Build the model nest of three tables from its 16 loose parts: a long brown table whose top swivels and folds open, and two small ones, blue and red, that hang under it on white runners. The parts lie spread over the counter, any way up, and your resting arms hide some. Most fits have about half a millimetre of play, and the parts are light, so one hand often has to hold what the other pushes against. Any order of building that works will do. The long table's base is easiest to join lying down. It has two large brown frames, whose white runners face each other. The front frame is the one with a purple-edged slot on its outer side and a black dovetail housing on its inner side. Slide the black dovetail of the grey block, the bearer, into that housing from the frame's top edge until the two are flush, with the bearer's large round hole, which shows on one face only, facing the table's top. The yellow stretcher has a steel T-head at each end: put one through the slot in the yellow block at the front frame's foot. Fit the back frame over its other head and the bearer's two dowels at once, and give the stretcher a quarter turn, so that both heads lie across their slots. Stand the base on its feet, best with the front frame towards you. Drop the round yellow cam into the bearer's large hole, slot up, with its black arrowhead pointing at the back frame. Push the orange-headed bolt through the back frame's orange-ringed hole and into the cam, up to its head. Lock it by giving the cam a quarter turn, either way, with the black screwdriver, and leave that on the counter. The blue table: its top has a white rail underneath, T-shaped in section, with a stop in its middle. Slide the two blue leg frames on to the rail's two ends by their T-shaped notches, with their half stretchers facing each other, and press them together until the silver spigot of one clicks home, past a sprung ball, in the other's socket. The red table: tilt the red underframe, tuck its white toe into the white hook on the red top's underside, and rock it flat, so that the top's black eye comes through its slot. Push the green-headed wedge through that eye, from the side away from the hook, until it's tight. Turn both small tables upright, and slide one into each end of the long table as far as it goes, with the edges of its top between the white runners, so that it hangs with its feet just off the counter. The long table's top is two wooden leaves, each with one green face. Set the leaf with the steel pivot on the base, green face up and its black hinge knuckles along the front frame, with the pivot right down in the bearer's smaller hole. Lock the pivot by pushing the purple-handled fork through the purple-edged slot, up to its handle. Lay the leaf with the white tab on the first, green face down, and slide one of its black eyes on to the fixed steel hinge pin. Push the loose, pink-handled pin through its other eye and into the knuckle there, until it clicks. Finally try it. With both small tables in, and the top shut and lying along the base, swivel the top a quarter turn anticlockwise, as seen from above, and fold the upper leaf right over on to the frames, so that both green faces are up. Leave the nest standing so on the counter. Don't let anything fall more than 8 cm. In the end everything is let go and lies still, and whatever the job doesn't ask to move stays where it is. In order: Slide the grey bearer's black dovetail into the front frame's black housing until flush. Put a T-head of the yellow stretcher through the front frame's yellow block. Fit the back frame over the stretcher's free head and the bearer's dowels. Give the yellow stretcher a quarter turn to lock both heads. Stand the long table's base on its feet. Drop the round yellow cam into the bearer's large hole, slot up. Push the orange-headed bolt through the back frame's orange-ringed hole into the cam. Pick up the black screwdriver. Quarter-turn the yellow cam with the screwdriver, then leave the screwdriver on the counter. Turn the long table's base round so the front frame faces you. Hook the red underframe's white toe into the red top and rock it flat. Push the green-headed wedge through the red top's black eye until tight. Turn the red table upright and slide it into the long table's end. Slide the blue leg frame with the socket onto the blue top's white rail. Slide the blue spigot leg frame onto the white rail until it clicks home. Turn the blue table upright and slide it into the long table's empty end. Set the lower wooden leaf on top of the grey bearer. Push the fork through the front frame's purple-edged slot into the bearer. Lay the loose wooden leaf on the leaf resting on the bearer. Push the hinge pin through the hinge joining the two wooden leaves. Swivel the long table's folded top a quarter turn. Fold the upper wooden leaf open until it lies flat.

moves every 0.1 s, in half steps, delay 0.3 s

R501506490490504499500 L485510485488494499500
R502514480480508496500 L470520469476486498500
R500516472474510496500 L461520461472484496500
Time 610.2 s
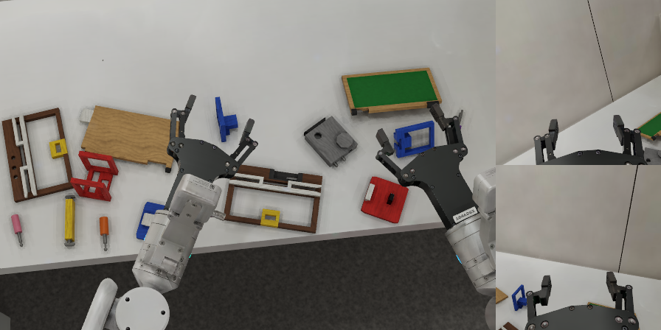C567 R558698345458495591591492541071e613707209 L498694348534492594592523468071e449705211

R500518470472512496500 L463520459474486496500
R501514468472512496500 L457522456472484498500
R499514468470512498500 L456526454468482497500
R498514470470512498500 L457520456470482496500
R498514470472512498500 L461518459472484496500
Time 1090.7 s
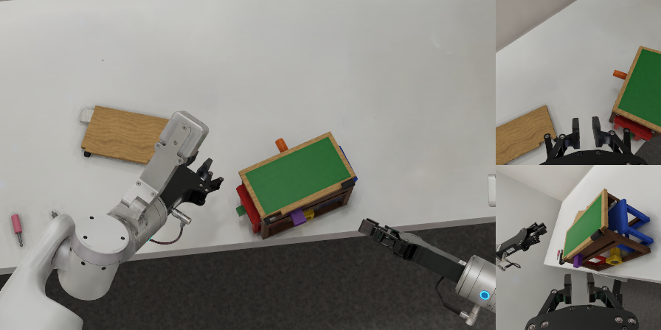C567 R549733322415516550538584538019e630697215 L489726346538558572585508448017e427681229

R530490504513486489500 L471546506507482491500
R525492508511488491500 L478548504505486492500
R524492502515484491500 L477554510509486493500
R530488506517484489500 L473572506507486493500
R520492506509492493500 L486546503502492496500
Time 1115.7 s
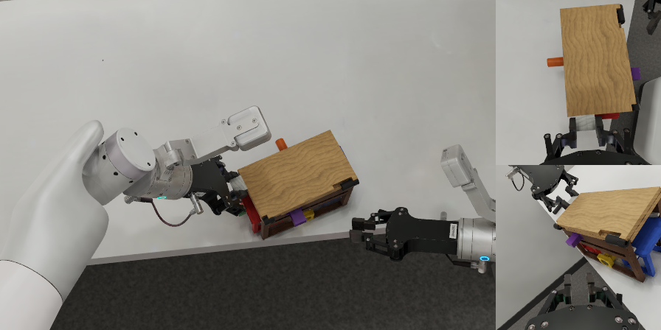C567 R545741322405525516527548584019e628689241 L502737340552582523540500408024e439659256

hold
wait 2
L496494498
L490486495
L479466492
L471448490
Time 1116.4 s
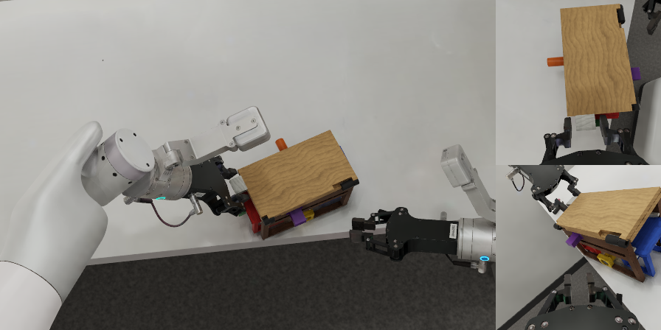C567 R545741322405525516527548584019e628689241 L502737339553582523540500408036e438659255

L450454492506488502485
L437466491510478503485
L445478489508480501489
L449484488508476501500
L445486487512470501500
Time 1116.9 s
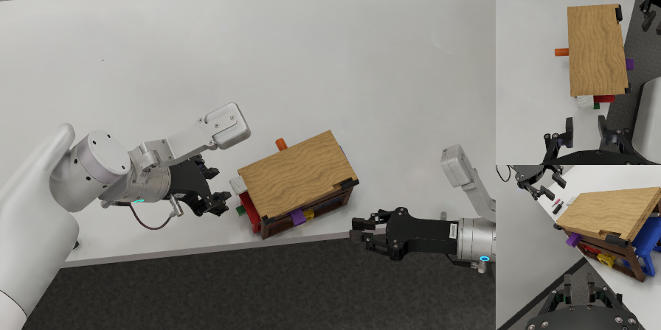C567 R545741322405525516527548584019e628689241 L494729337550582528545502411028e430655250

L439492485514468499500
L439496485514466499500
L441498483514466499500
L443498483514468497500
L445502483514468495500
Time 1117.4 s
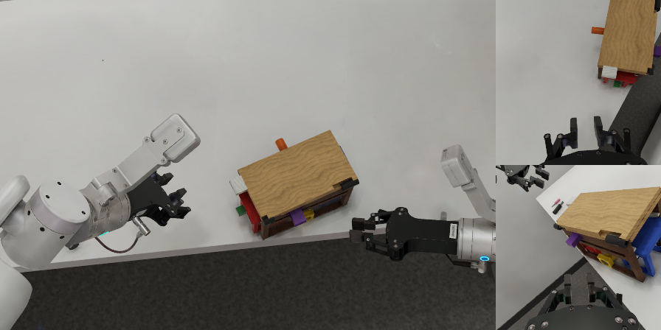C567 R545741322405525516527548584019e628689241 L479725335540578549567512427021e418656235

L445504485516468495500e482516444
L445508485516468495500e486516449
L445510483516468495500
L445512483516470495500
L447514484519470493500
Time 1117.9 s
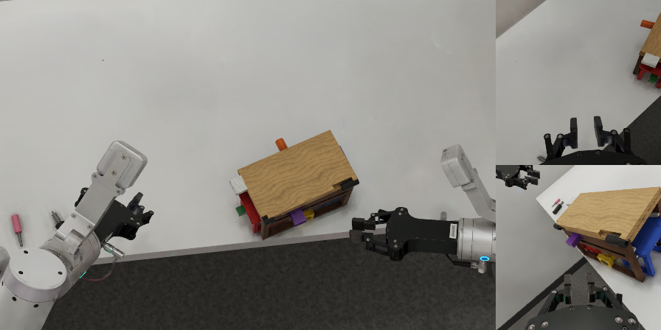C567 R545741322405525516527548584019e628689241 L464724332523567570587518453021e411658220

L445518485519470491500
L445522483519472491500
L441526483519472491500
L441532483519472493500
L441540483521472494500
